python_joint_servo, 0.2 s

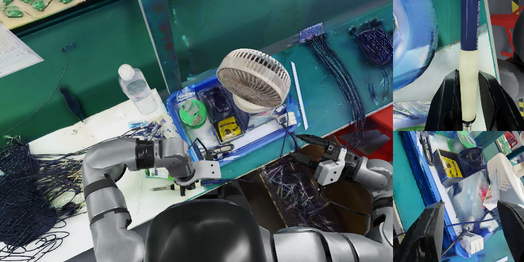R joints 7 -72 16 35 31 -80 44, 198 -249 131, 50 78 -38, 72 -13 68, 49. L joints -77 35 -81 -19 -89 78 7, 128 27 17, -26 -14 -96, -96 -4 27, 17. Camera 109 14 720, 24 -2 -97, -8 -100 0
right.servo_j([0.116, -1.262, 0.280, 0.609, 0.544, -1.400, 0.774])
right.gripper.move(0.049)
left.servo_j([-1.344, 0.604, -1.415, -0.330, -1.553, 1.366, 0.116])
left.gripper.move(0.017)

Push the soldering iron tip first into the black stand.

right.gripper.move(0.050)
left.servo_j([-1.374, 0.602, -1.467, -0.329, -1.559, 1.321, 0.112])
left.gripper.move(0.004)
